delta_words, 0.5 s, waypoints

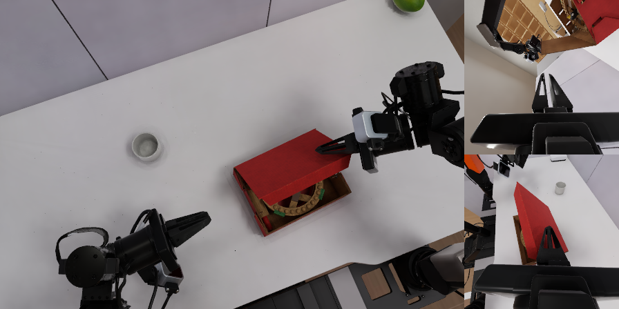R 159 666 185, -88 47 -10, -11 -1 99, 0. L -49 659 64, 90 0 44, -33 66 67, 8. Camera 843, 0 97 26, 100 0 0

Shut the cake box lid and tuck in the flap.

R right 25 down 67 near 50 tipaway 0 L close 1
